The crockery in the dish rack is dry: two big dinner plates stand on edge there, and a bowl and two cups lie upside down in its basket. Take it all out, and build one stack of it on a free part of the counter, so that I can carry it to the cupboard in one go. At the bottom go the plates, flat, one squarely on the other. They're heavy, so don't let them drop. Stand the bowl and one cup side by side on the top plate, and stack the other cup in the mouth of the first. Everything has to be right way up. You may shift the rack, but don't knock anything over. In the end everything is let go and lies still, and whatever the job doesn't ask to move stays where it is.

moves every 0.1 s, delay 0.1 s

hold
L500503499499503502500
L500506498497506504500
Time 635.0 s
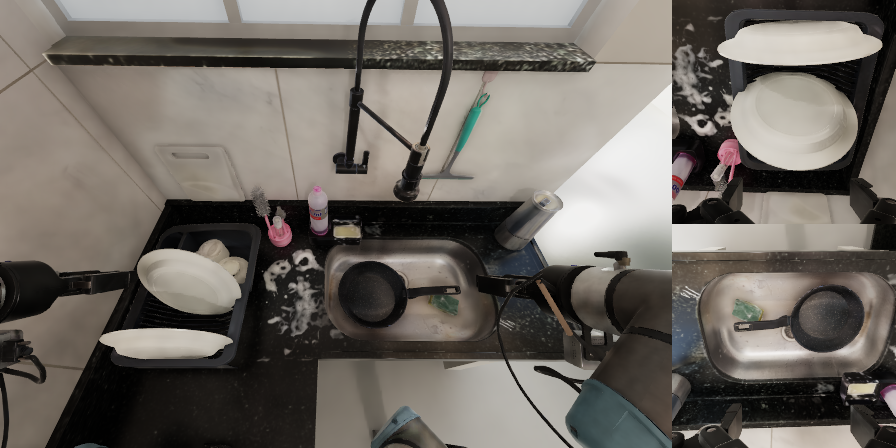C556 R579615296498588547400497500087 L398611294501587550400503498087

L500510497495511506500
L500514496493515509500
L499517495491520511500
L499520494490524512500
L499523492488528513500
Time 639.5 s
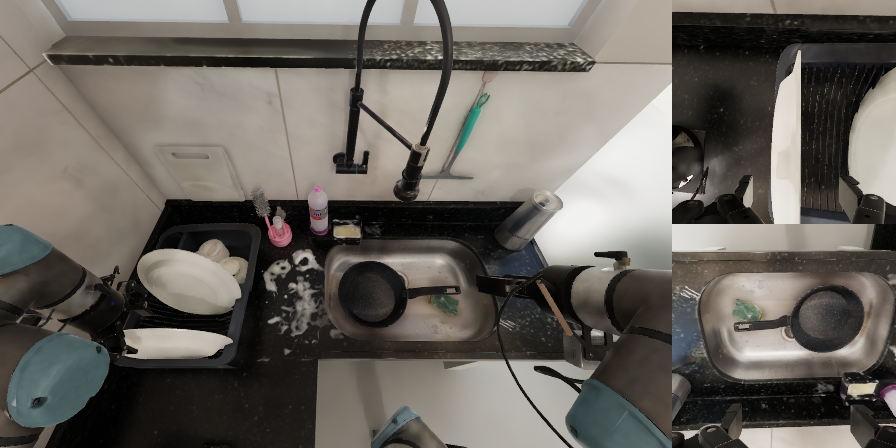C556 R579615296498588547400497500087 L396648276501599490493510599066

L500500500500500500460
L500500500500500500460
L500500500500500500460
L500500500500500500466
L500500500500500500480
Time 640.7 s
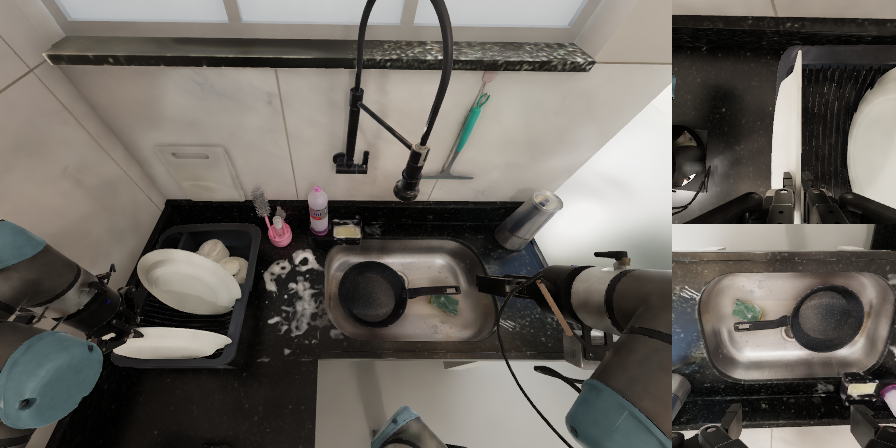C556 R579615296498588547400497500087 L396644276501599489493511599008

L500408501
L500427500
L504440499502492501492
L507454498504484502492
L511466497505476502492
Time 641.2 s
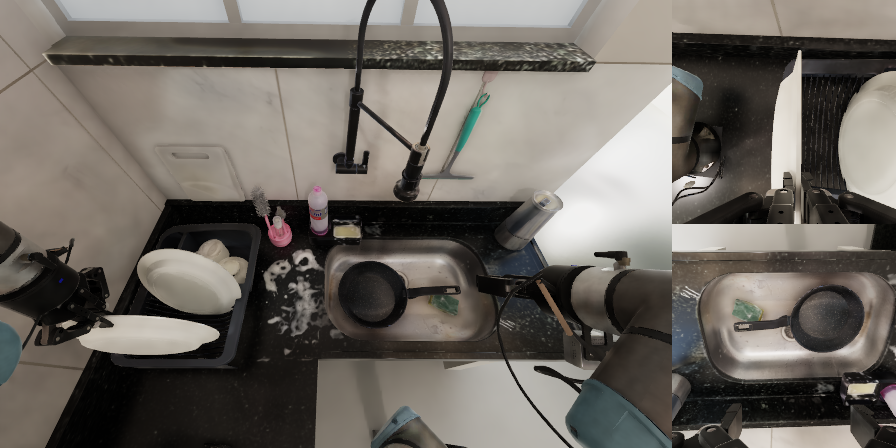C556 R579615296498588547400497500087 L396621276501599490492510599008

L512474497506471503492
L513480497507468503492
L514485497507467503492
L514487497507466503492
L514488497507466503492
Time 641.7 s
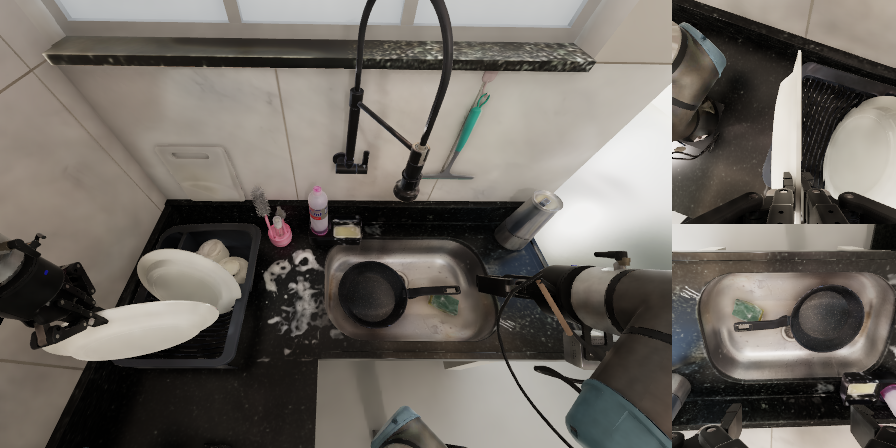C556 R579615296498588547400497500087 L399614276500600495466505594008

L514489497506466503492
L514489497506466504492
L515489496506466504492
L514489496505466505492
L514488496505466505492
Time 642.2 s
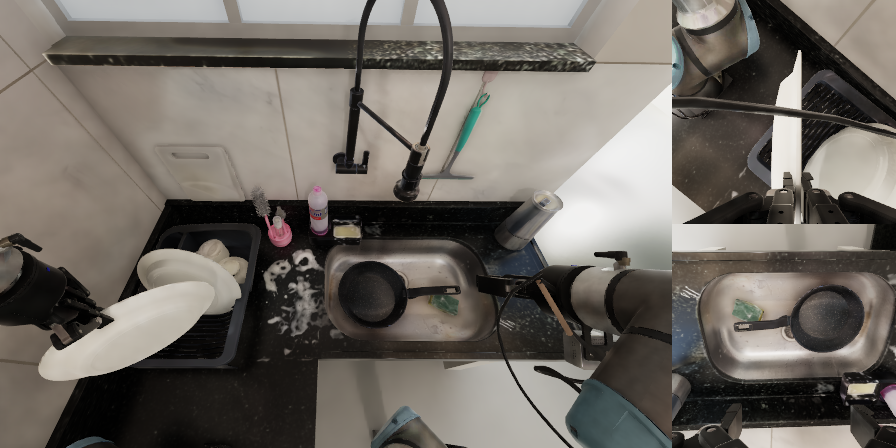C556 R579615296498588547400497500087 L404610274497600502433497574008

L514488496505466506492
L514488496505466506492
L514488496504466506492
L514488496504465507492
L514488496503465507492
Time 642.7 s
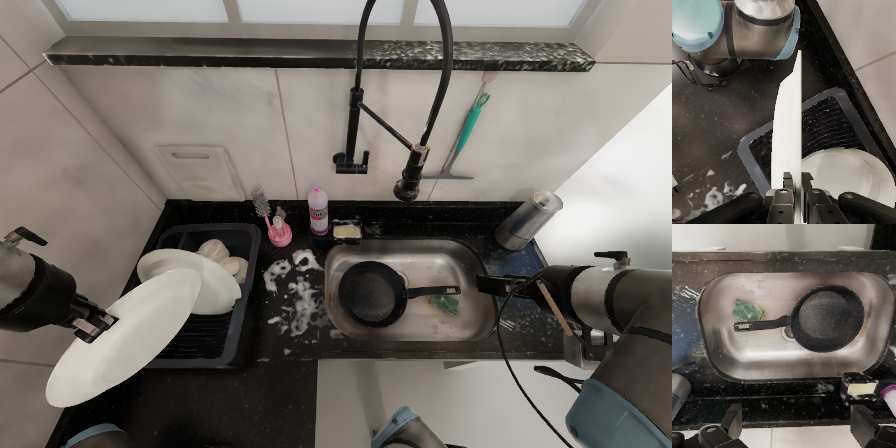C556 R579615296498588547400497500087 L409607273490599504412489546008

L514488497503465507492
L514488497502466507492
L514488497502466507492
L514488496501466507492
L514489496500466508492
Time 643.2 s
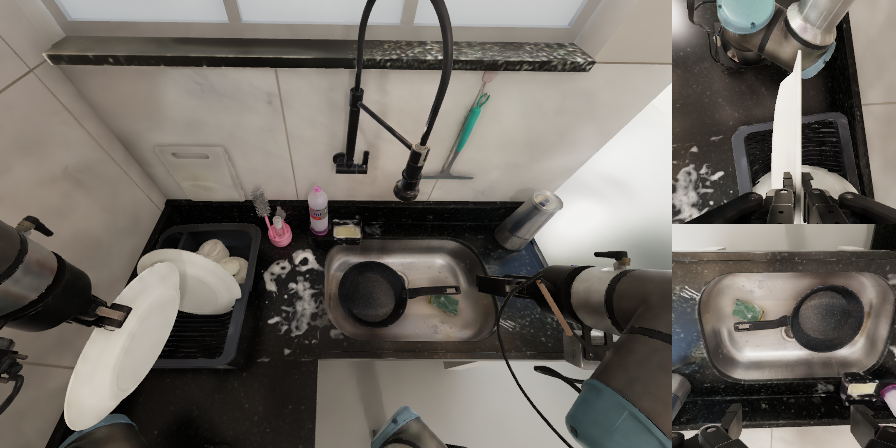C556 R579615296498588547400497500087 L413604272482598501402482512008

L514489496500466508492
L514489496499466508492
L515489495499466507492
L515489495498466507492
L515488495498466507492
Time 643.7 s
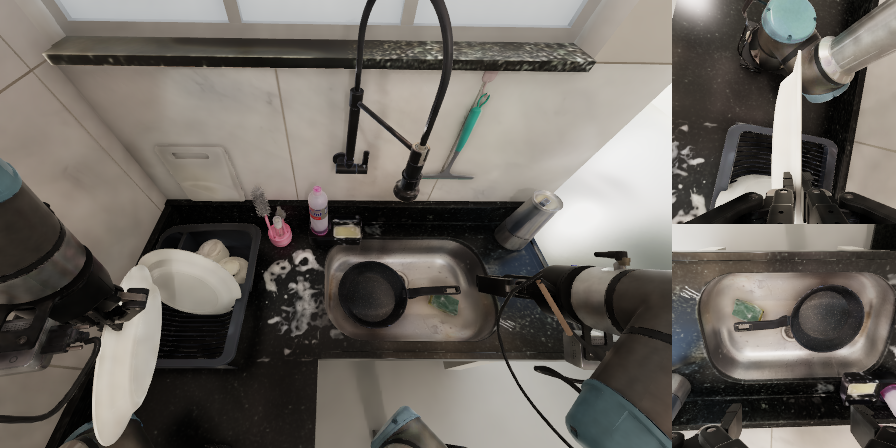C556 R579615296498588547400497500087 L417601271475597492406474477008

L515488495497466507492
L515488495497466507492
L515489495496466506492
L515489495496466506492
L515489495496465506492
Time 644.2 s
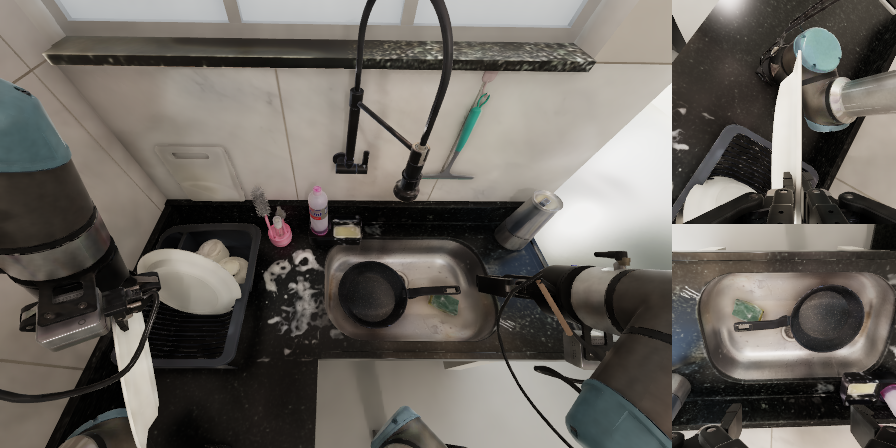C556 R579615296498588547400497500087 L422597269473594480422467447008

L516489495495465506492
L516489495495465506492
L516489495495466506492
L512491496496474504492
L508494498498482503492
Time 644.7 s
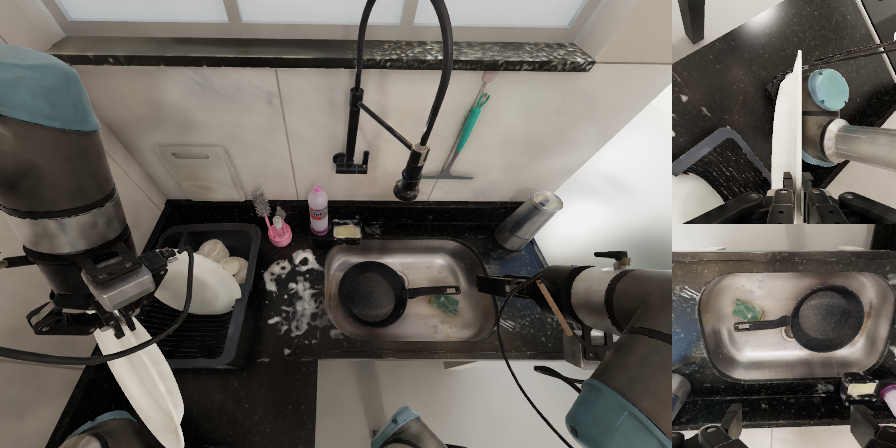C556 R579615296498588547400497500087 L426594268477592467447460425008

L504496499499490502492
L502498500499495501492
hold
hold
hold
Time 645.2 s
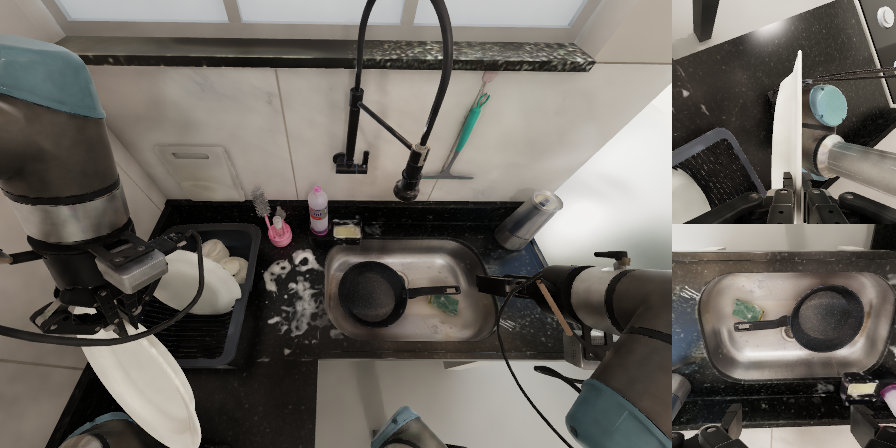C556 R579615296498588547400497500087 L428593267480591463457458420008

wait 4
L516516507497502501492
L557560521490507505492
L607623526480514511492
L599616522481513510492
L578594513485510508492
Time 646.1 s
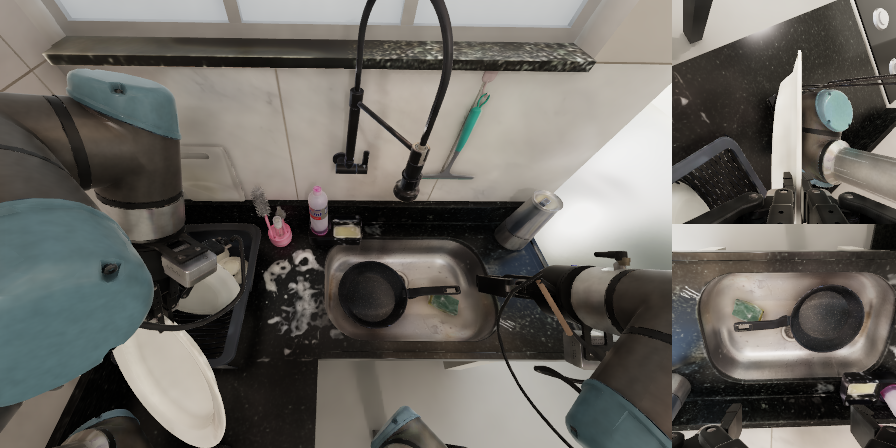C556 R579615296498588547400497500087 L435600271477588459456453424008

L591632492480513513492
L568604489485510511492
L552584488488508509492
L560621467484512514492
L544596471488509511492
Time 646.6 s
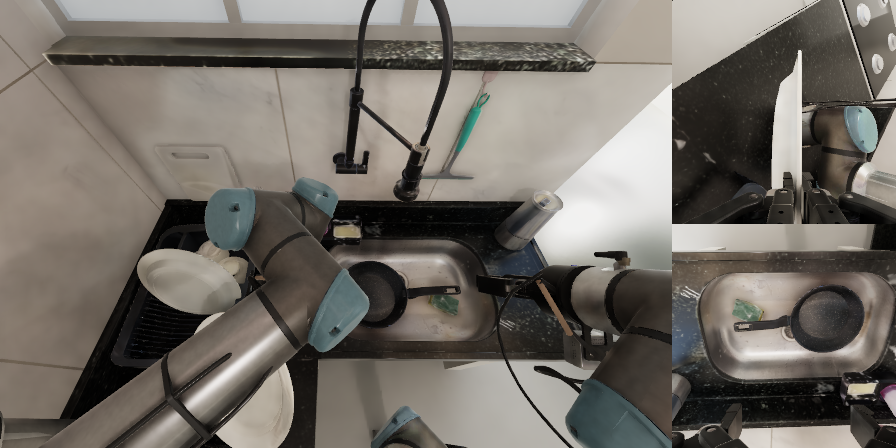C556 R579615296498588547400497500087 L462635273461576447454434440008

L547625452485512515492
L532597459488509512492
L524588458490508512492
L513560470493506508492
L507538480496504506492
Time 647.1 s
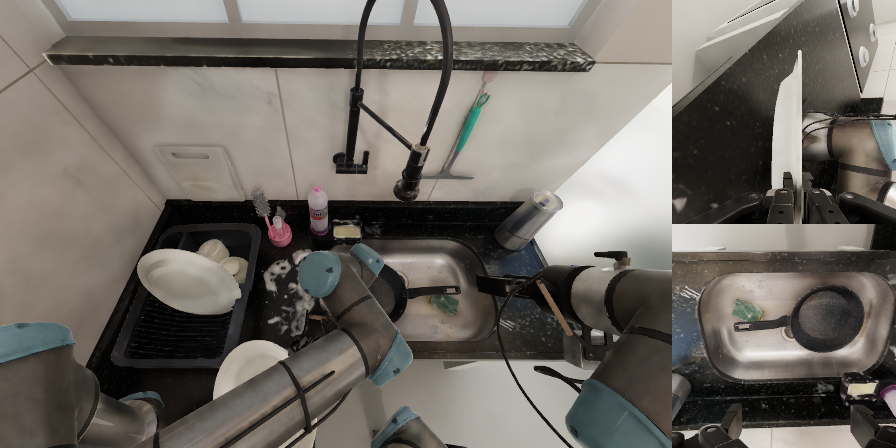C556 R579615296498588547400497500087 L476669261446561442458421456008

L503521488497502503492
L501511494
L500506497
L500503498
L500501499
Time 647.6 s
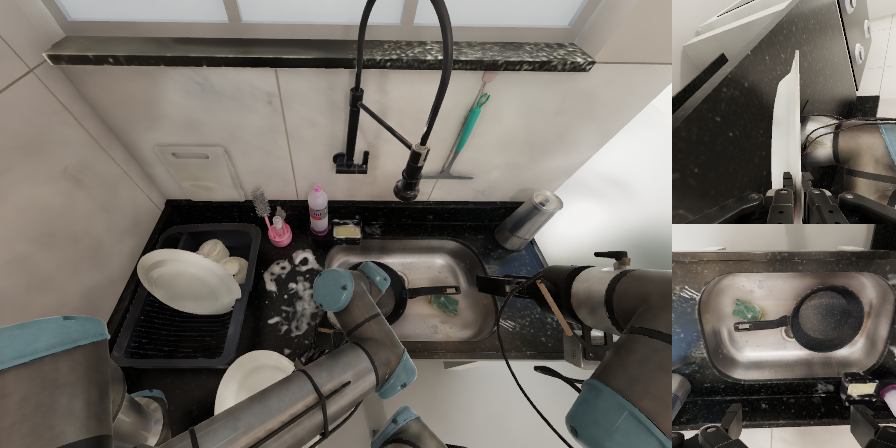C556 R579615296498588547400497500087 L477676258443557442459418459008

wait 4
L507519506
L520563519
L529609531
L526600528
L522599526
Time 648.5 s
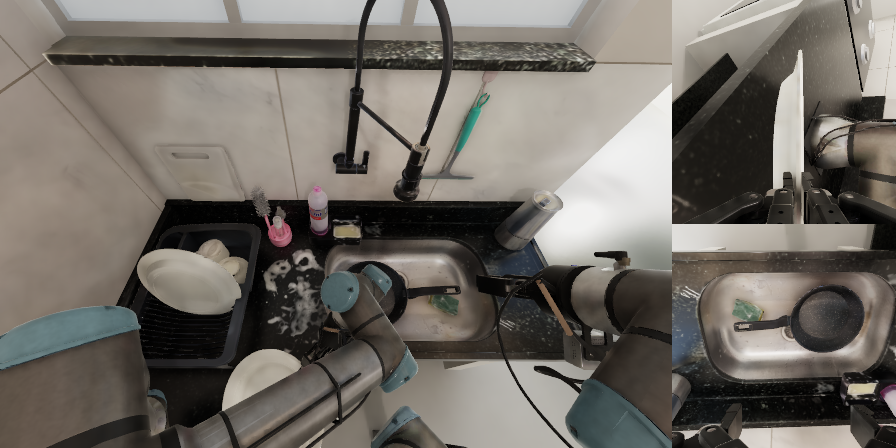C556 R579615296498588547400497500087 L481688260442557441460418460009

L513569517501500500490
L508545511501500500488
L504526507501500500487
L502513504501500500487
L502507503501500499486
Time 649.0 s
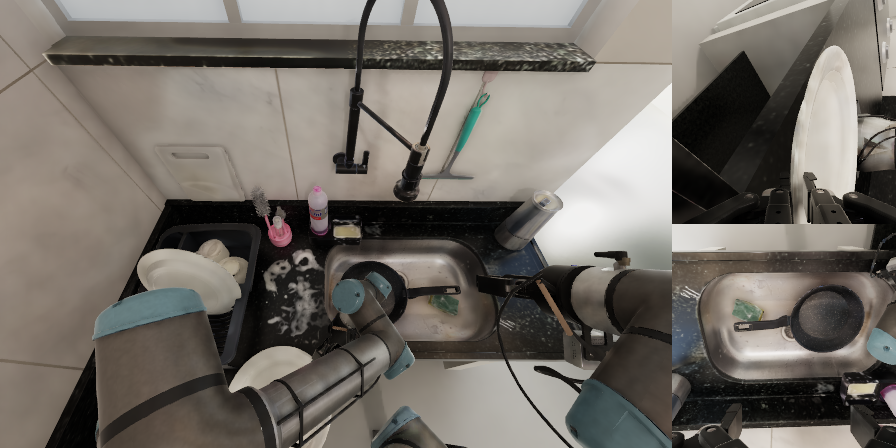C556 R579615296498588547400497500087 L485708265442557441460418460013

L501504503
L501502502
hold
hold
hold
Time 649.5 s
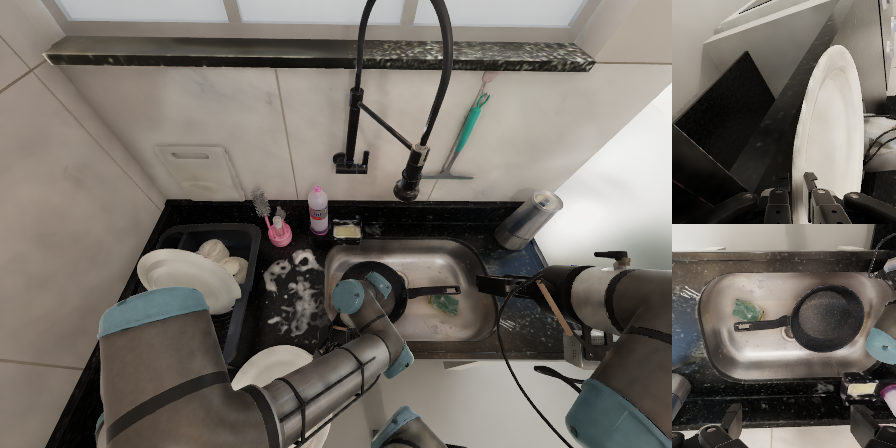C556 R579615296498588547400497500087 L485709266443558442460418459014

hold
hold
L500499500500500501514
L500499500500500501513
L500500500500500501513
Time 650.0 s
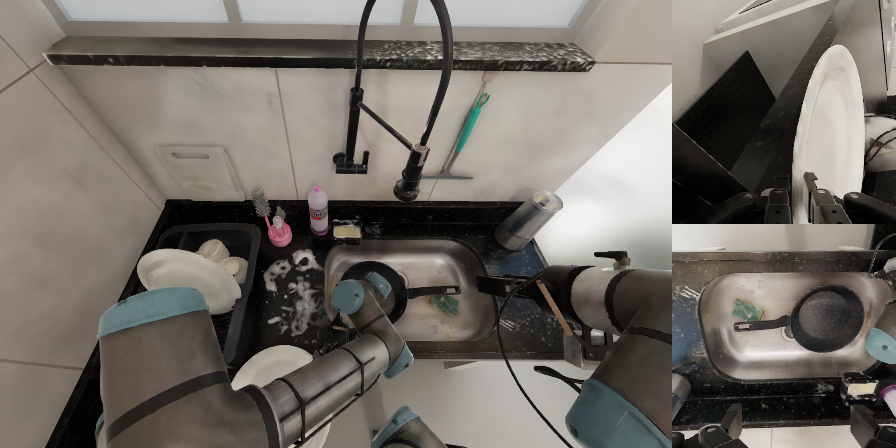C556 R579615296498588547400497500087 L485709266443558442459418459014

L500500500500500500513
L505500504500500500506
L509501508
L513501512
L514501513
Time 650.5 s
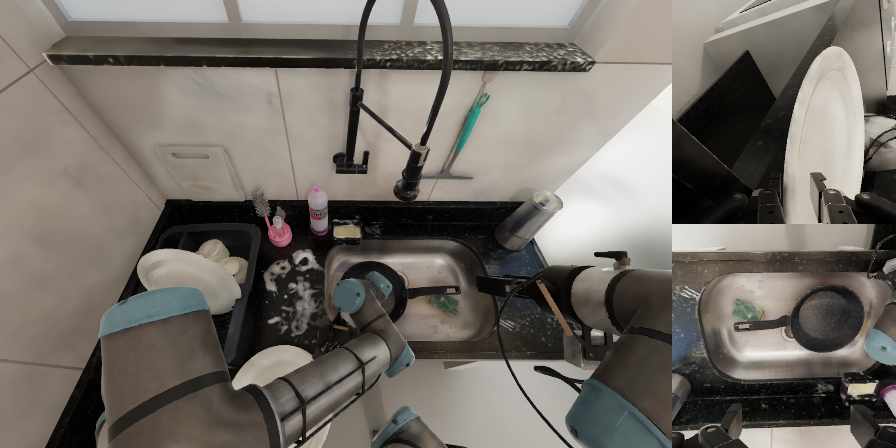C556 R579615296498588547400497500087 L486709267442558442460418459028

L518493518
L522486522
L513469527502496498512
L501452530504491496512
L486442534507486494512
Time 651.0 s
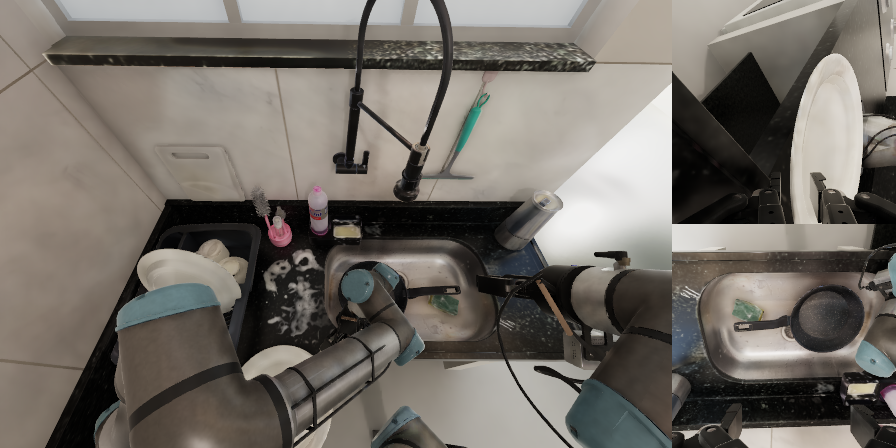C556 R579615296498588547400497500087 L491705272443558442460419458027

L475435537510481492512
L468433540512478491500
L463432541513476491500
L461432542514475491500
L459432542514474492500
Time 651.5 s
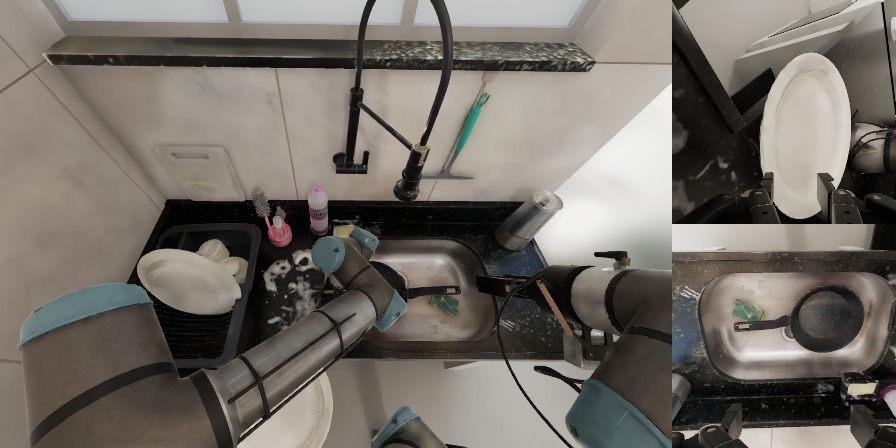C556 R579615296498588547400497500087 L484686284459568439463427443039

L459432542515474492500
L459432543515474493500
L459432543516474494500
L459432543516474495500
L459432543517475496500
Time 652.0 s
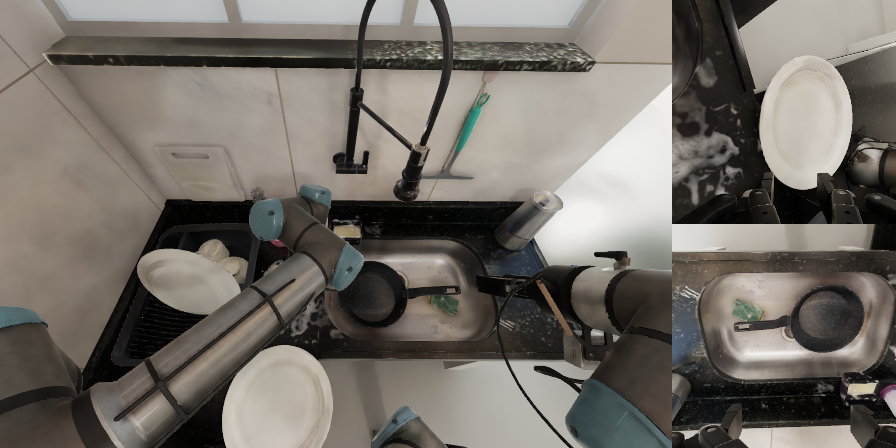C556 R579615296498588547400497500087 L472666297481580443476440424039

L459431544517475496500
L469448533513481497500
L478464523509487498500
L488479513505492499500
L494490507502496499500
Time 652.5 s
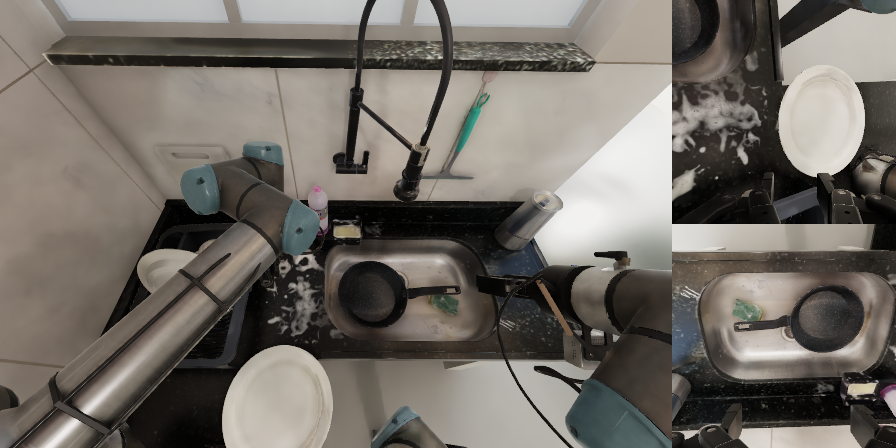C556 R579615296498588547400497500087 L461649308495588453492452412039

L498495503
L499498502
hold
hold
hold
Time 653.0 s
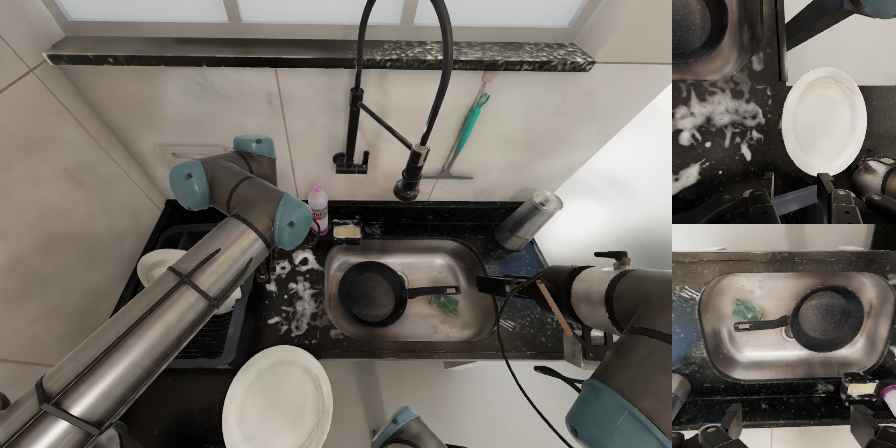C556 R579615296498588547400497500087 L460647309497589454494454412039

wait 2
L488500507502500500500
L454497524506500498500
L406493543512500497500
L356487556518500497500
L373489546516500497500
L403491532512500499500
L389488526513500500500
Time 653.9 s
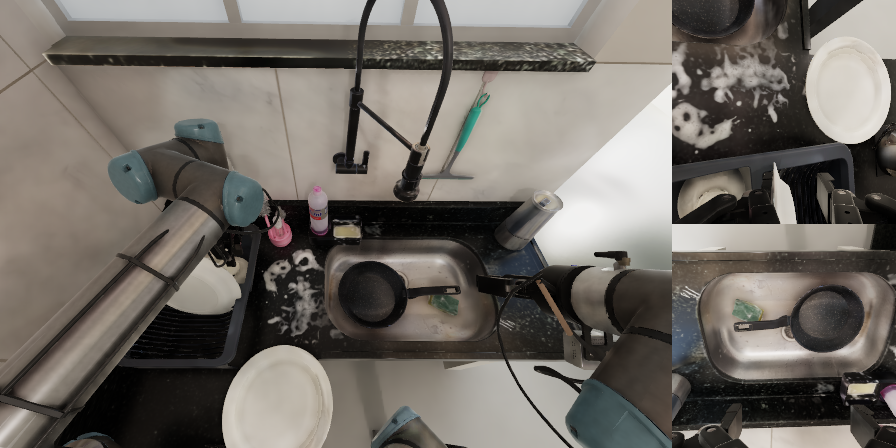C556 R579615296498588547400497500087 L437645320500593463493463407039

L377486520513500502500
L396488515511500502500
L407489509509500503500
L439493504506500502500
L462495502504500502500
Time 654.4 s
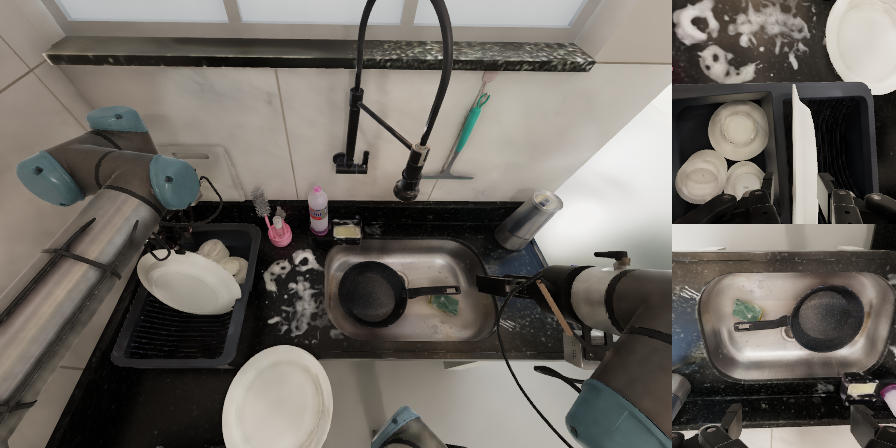C556 R579615296498588547400497500087 L403641327500597476493476403039

L479497500
L490499500
L495499500
L497500500
hold
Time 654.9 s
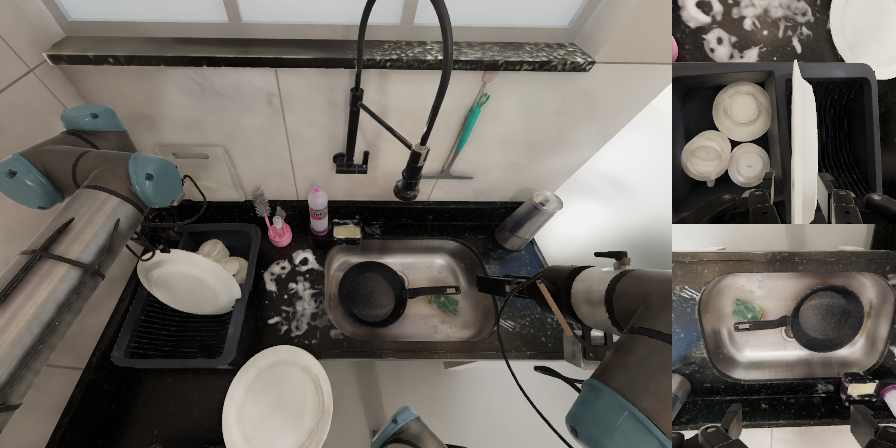C556 R579615296498588547400497500087 L396640327498598478494478403039

hold
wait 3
L500510497493499500500
L499528492481498500500
L498536488475498501500
L498532490477498501500
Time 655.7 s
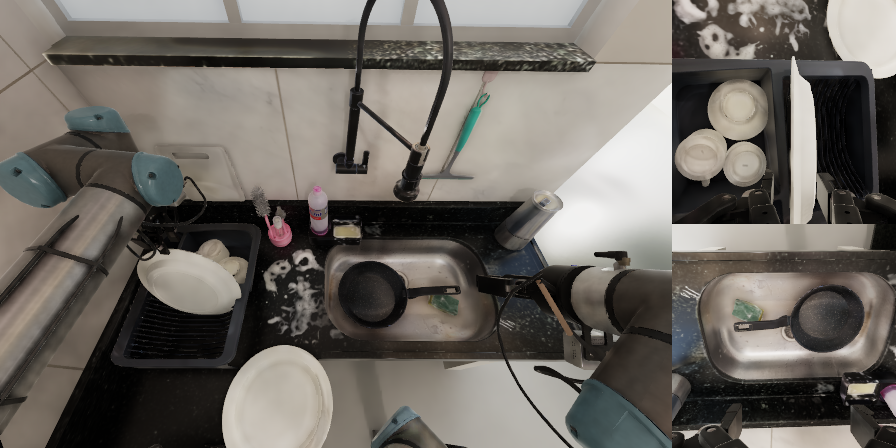C556 R579615296498588547400497500087 L395643326498596473494473404039

L499522493484498501500
L499513496490499500500
L500507498495499500500
L500503499
hold
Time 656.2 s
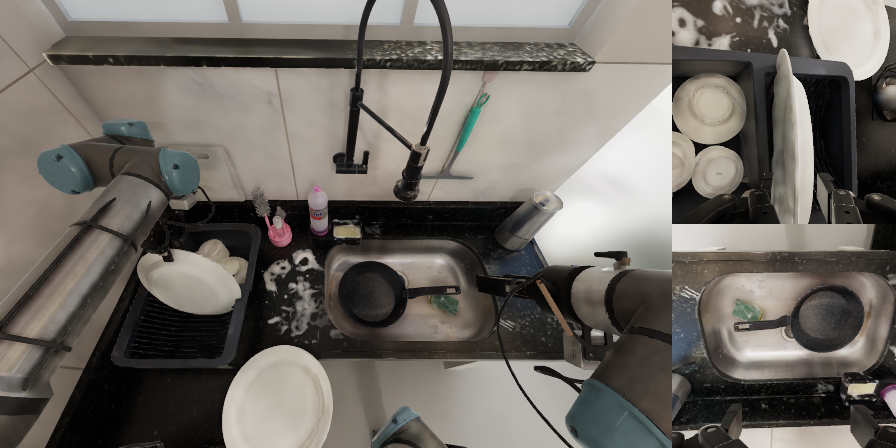C556 R579615296498588547400497500087 L395649324498591458496458409039

hold
hold
hold
hold
hold
L500500500501500500460
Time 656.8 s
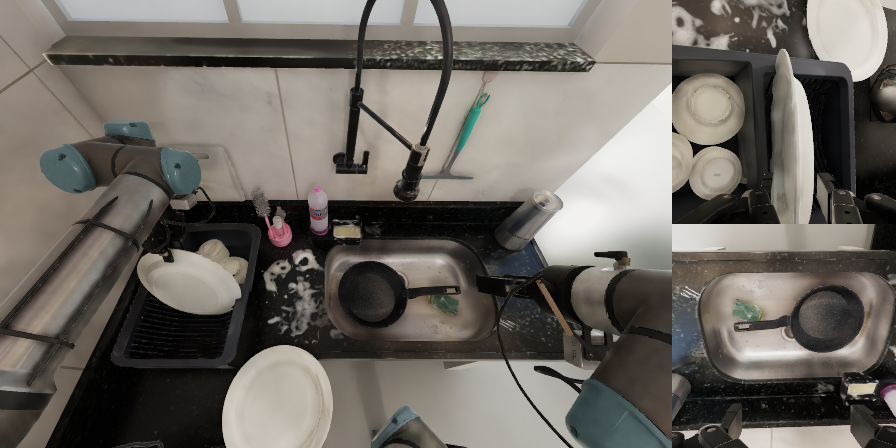C556 R579615296498588547400497500087 L395650324498590457496457410039

L500500500501500500460
L500500500500500500460
hold
L500500500500500500474
L500500500500500500488
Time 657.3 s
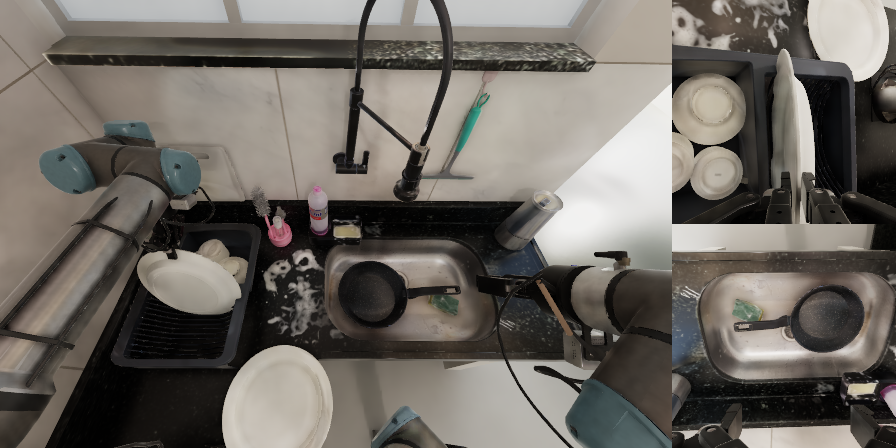C556 R579615296498588547400497500087 L395650324498590457496457410010

L500500500500500500491
L500500500500500500491
L500492503500500500491
L500483506
L501459511
L501439516
L501421515
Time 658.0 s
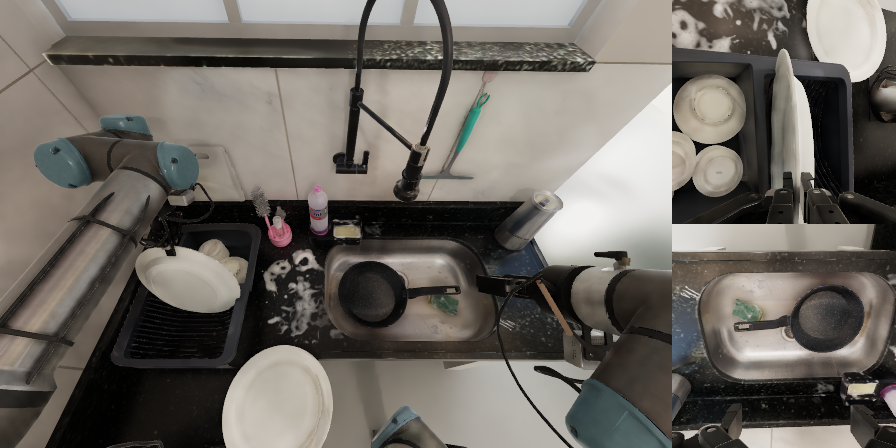C556 R579615296498588547400497500087 L395645325498590457496457410008

L501410512
L500428508
L502441500504493501491
L504453494508486502491
L506465489512479503491
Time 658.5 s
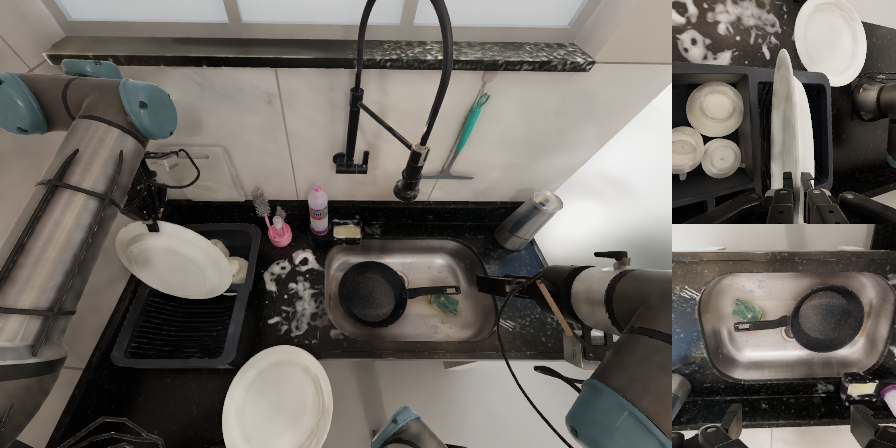C556 R579615296498588547400497500087 L395624329498591458497458410008

L508471485515474503491
L508477483516472503491
L508482482516470504491
L508484482516470504491
L508485482516470505491
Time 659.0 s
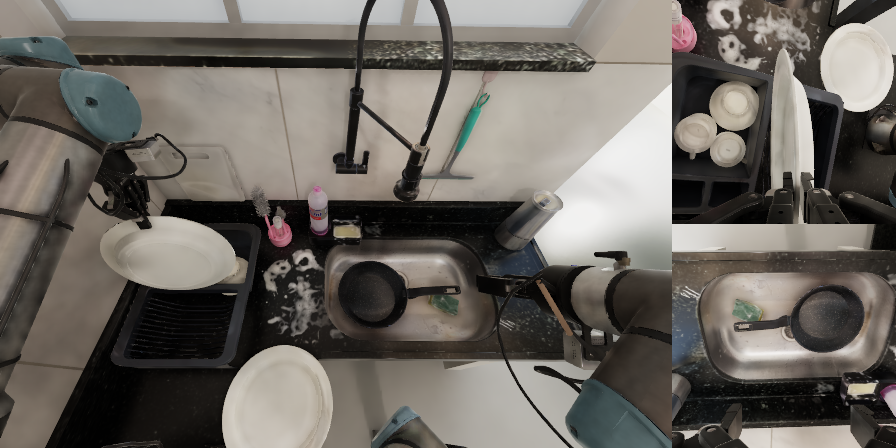C556 R579615296498588547400497500087 L397615325504596472523472407008

L509485482516470506491
L509485482516470507491
L508485482515469508492
L508485482515469509492
L508485482514469510492
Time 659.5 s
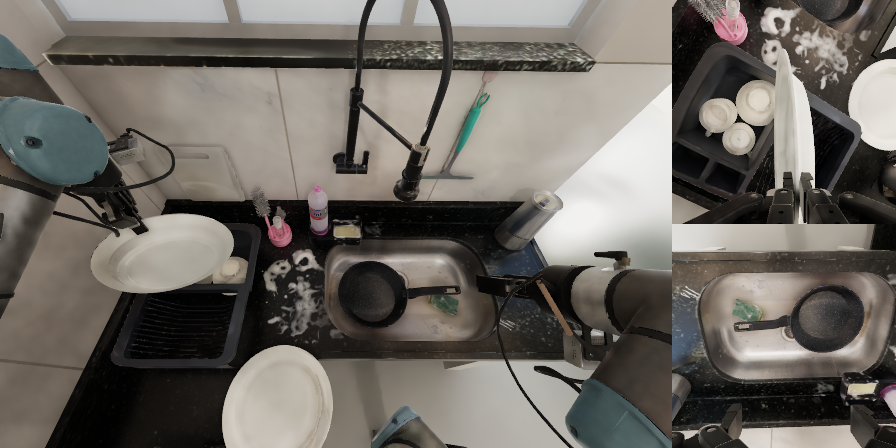C556 R579615296498588547400497500087 L400610319503599490553489416008

L507485482514470511492
L507485481513470512492
L507485481512470513492
L507485481511470514492
L507485482511470514492
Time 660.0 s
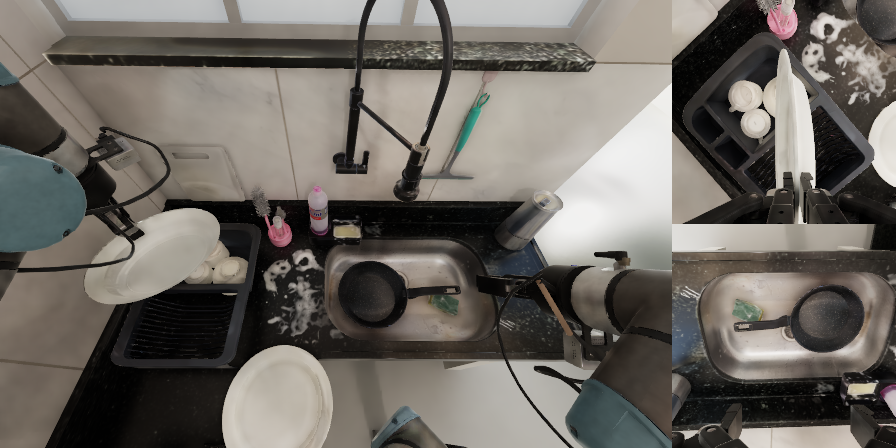C556 R579615296498588547400497500087 L402606314494600502575506434008

L506485481509470515492
L506484481509470516492
L506484481507470516492
L506484481507469517492
L506483481506470517492
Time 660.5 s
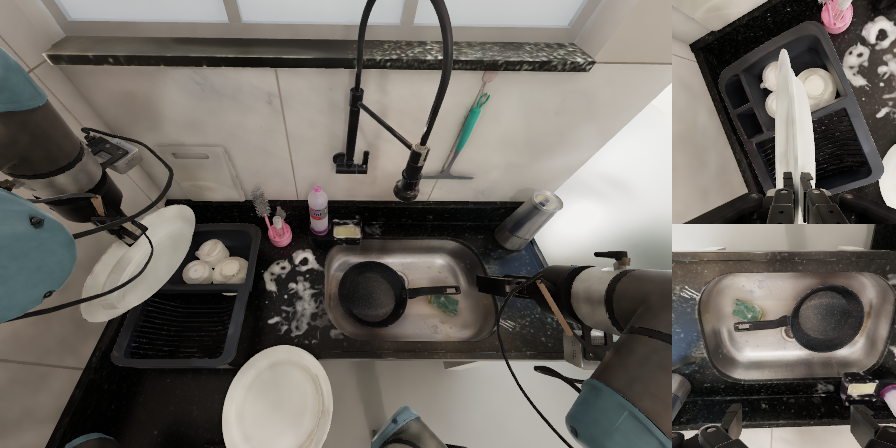C556 R579615296498588547400497500087 L404601308475597506590526465008

L506483481505470517492
L506484481503470518492
L507484480502470518492
L507484480501470518492
L507484480500470518492
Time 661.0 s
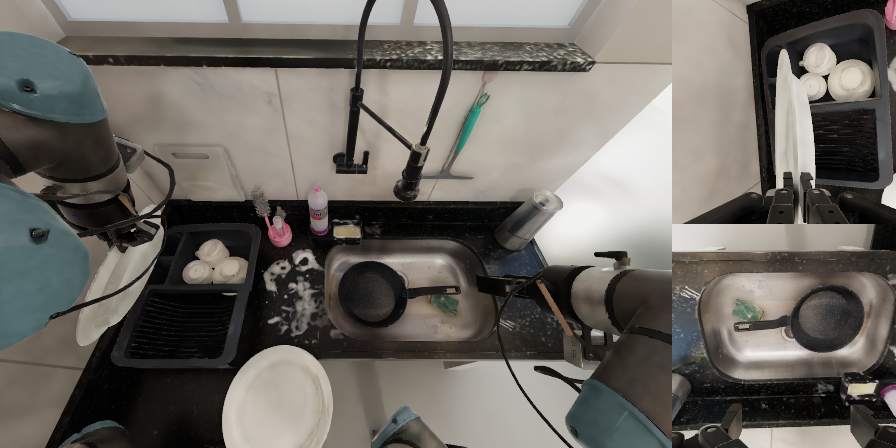C556 R579615296498588547400497500087 L406597302457590499590543495008

L507483480499470518492
L507483480498470518492
L507483480497470518492
L508484479497470518492
L506488484498477513492
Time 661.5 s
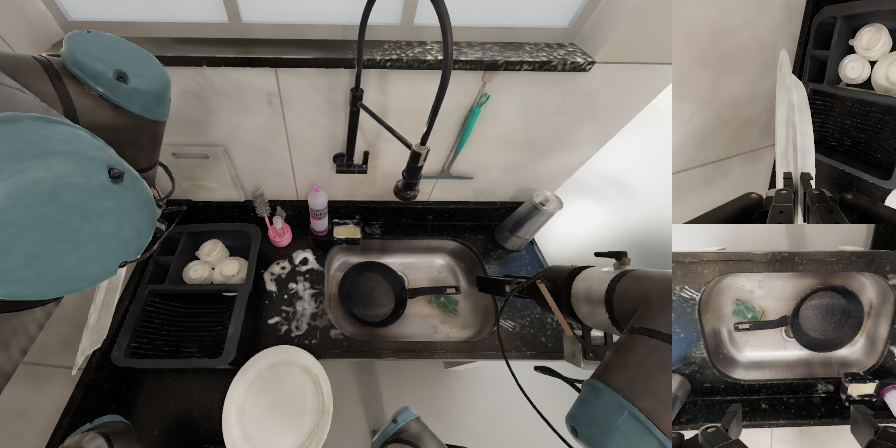C556 R579615296498588547400497500087 L408592296445582484580557519008

L504492489498484509492
L503495494499491505492
L502497497499496503492
hold
hold
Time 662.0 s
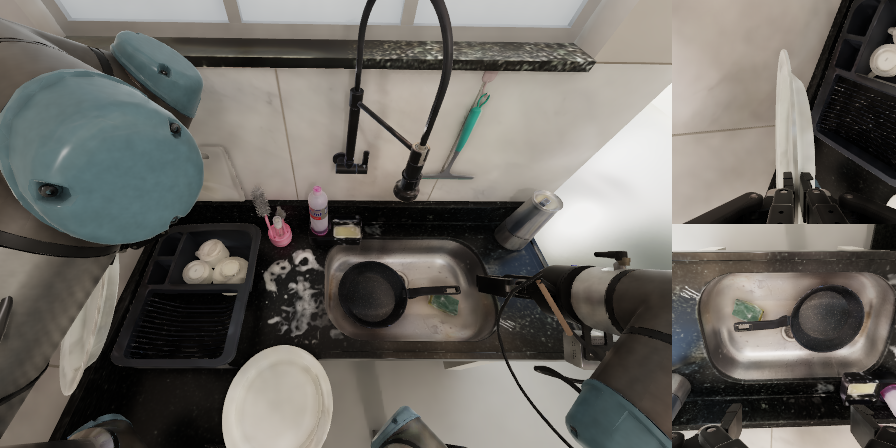C556 R579615296498588547400497500087 L410589293441575472568566533008

hold
hold
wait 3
L512512502500499500492
L546541504498495500492
L592585500495490501492
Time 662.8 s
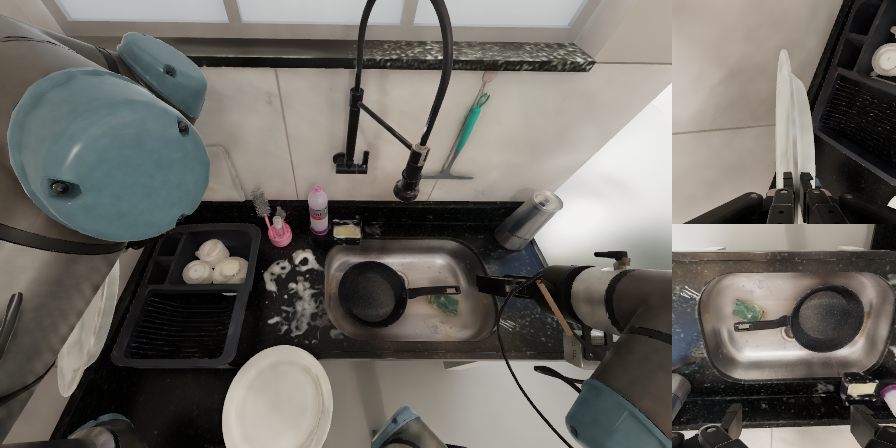C556 R579615296498588547400497500087 L411590293440575471567566533008

L587579499496491501492
L621616483493487503492
L593591482495489503492
L617623459493485506492
L588596463495488506492
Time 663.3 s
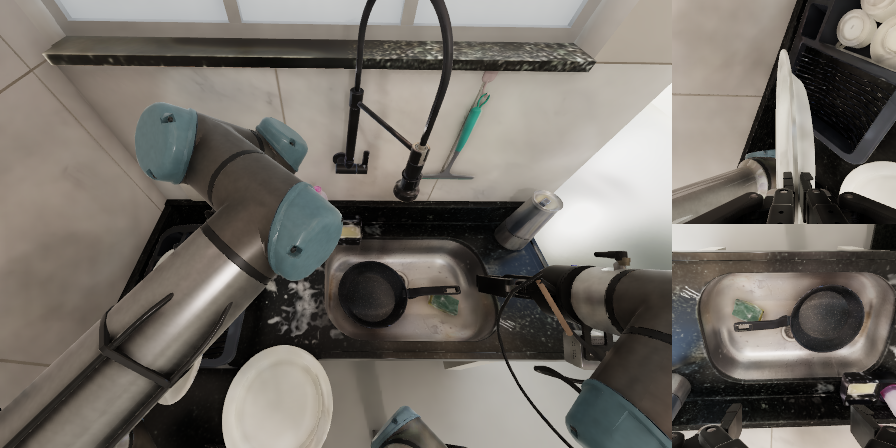C556 R579615296498588547400497500087 L439616291443572461563569536008

L565572469496491505492
L576594448495489508492
L557572457496491507492
L570598432495488510492
L552576445496490509492
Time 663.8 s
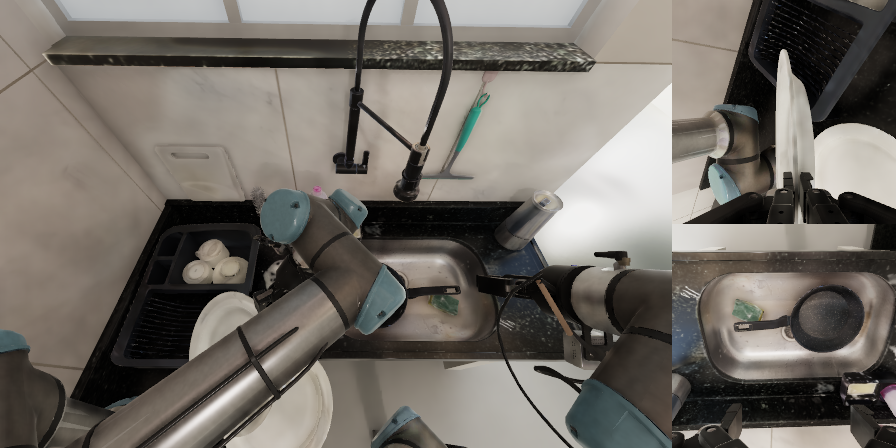C556 R579615296498588547400497500087 L461641281443567452555574539008

L551584433496489511492
L539571440496491510492
L528552454497493508492
L517534469498496505492
L508518483499498503492
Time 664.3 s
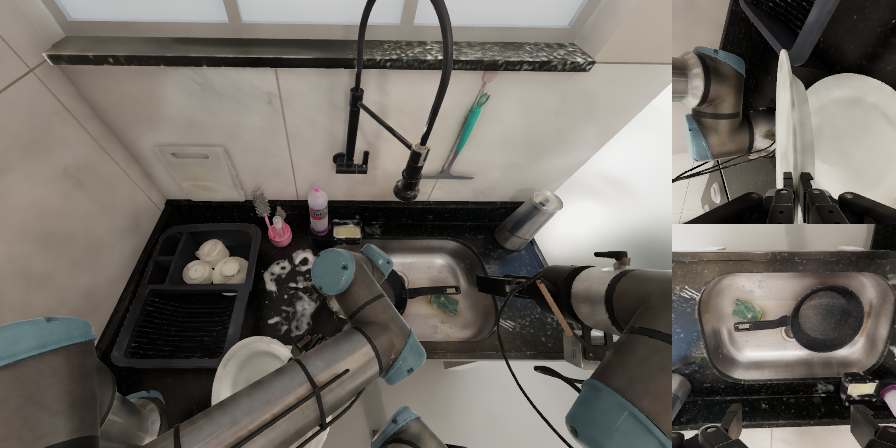C556 R579615296498588547400497500087 L477665262443559443543581541008

L504509491
L501504496
L501502498
L500501499
hold
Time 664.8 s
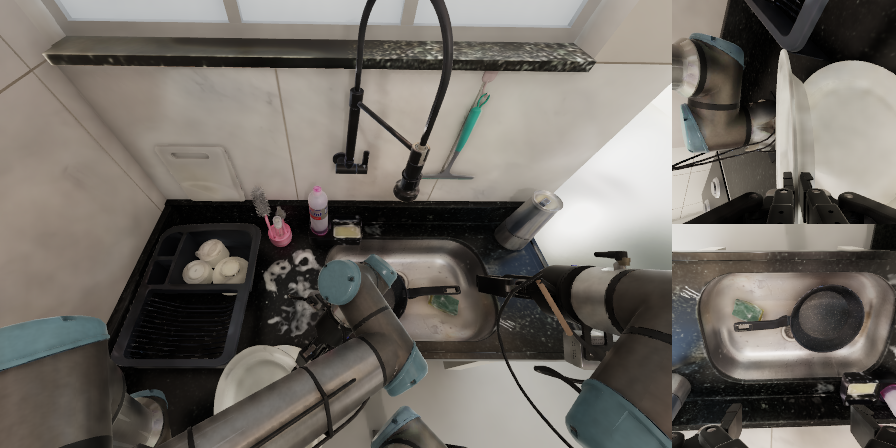C556 R579615296498588547400497500087 L479669259442557442541582541008

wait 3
L506521506
L518568517
L525615525
L522606523
L518604521
L510572513500500500490
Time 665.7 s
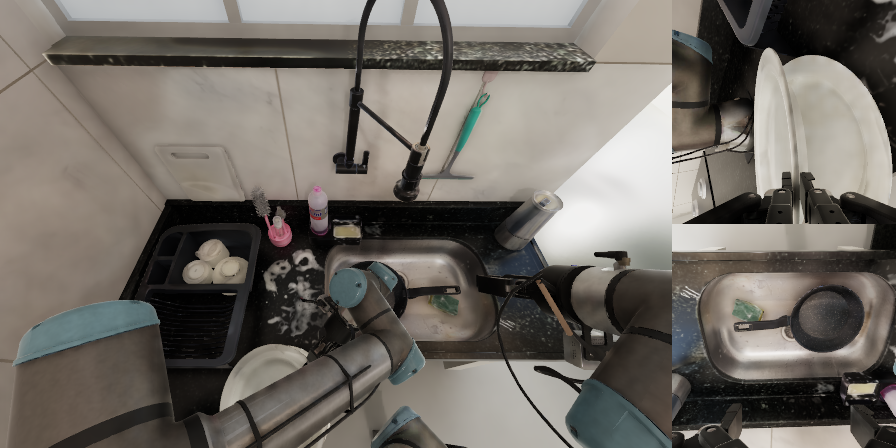C556 R579615296498588547400497500087 L483686263442557442540582541010

L505546508500500500488
L503526505500500500488
L501513503500500500487
L501507502
L500503502
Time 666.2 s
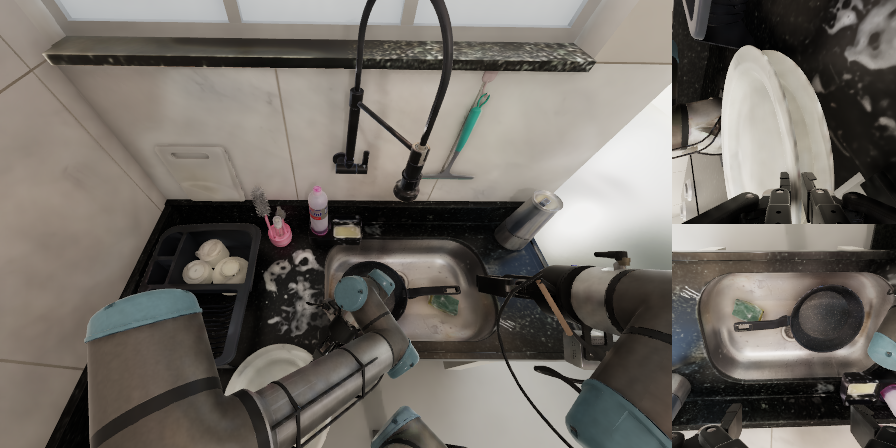C556 R579615296498588547400497500087 L486703266442557441540582540013

L500502501
hold
hold
hold
hold
L500499500500500500515
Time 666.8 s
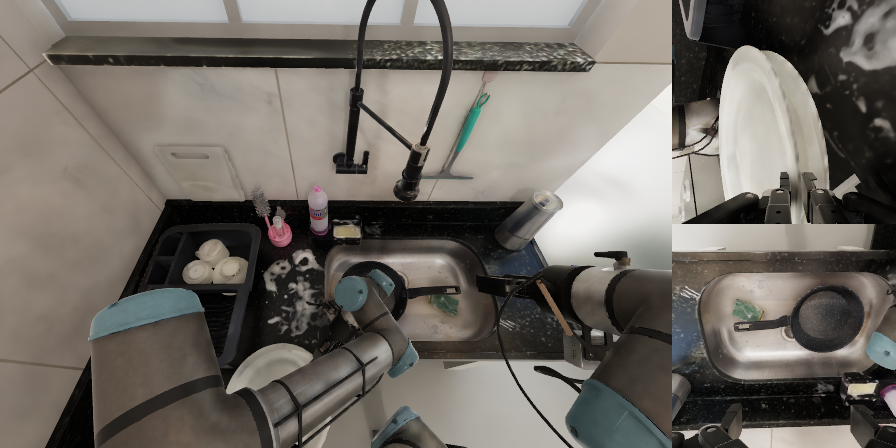C556 R579615296498588547400497500087 L486704266442557442540582540013

L500500500500500500515
L500500500500500500515
L500500500500500500515
L504500504500500500507
L509500508
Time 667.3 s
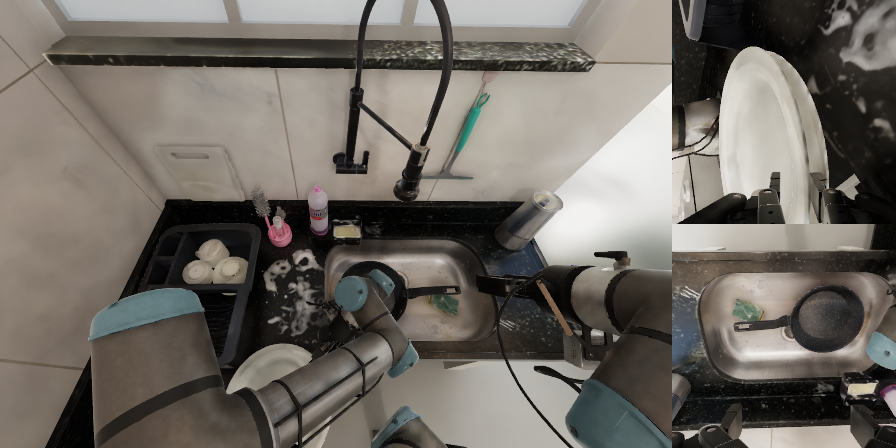C556 R579615296498588547400497500087 L486704266442557442540582541028

L513500512
L514500514
L518490519
L522480523
L505464528504496496500
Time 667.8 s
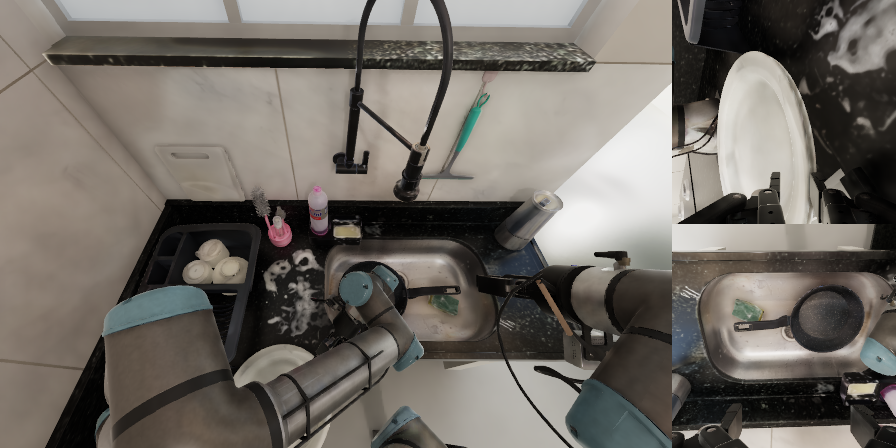C556 R579615296498588547400497500087 L489703270442557442540582541028

L487452532508492493500
L465446536513488490500
L450441539516485487500
L456456530513487490500
L451456531515486489500
